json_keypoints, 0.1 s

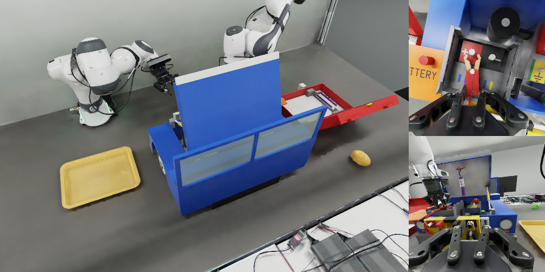R 242 -131 238, 98 12 -17, 10 -99 -8, 42. L 428 103 220, 12 2 -99, 27 -96 1, 31. Camera 1335 -459 1077, -64 29 -71, 41 91 0
{"right": {"points": [124.3, -145.2, 258.2, 238.6, -100.7, 240.4, 244.9, -162.0, 235.3]}, "left": {"points": [413.8, 100.6, 339.4, 434.7, 78.8, 220.6, 420.9, 127.6, 220.0]}}

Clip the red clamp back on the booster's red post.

{"right": {"points": [161.1, -150.9, 302.2, 270.3, -98.1, 276.6, 280.5, -159.1, 270.0]}, "left": {"points": [418.3, 103.3, 361.1, 434.7, 96.8, 242.0, 429.2, 116.3, 241.9]}}
